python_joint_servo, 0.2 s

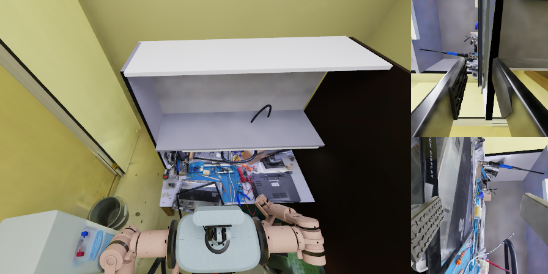R joints -65 96 -38 -108 -56 99 -2, 215 -5 89, 79 58 -20, 18 9 98, 82. L joints -41 -81 146 -78 144 80 -41, 169 214 21, 100 -7 -1, -1 -2 -100, 26. Camera -66 37 1241, 63 -1 -78, -3 -100 -1
right.servo_j([-1.136, 1.671, -0.667, -1.890, -0.975, 1.731, -0.038])
right.gripper.move(0.082)
left.servo_j([-0.723, -1.411, 2.552, -1.359, 2.510, 1.397, -0.713])
left.gripper.move(0.026)

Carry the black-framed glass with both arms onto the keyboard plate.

left.servo_j([-0.743, -1.416, 2.547, -1.374, 2.494, 1.372, -0.713])
left.gripper.move(0.024)
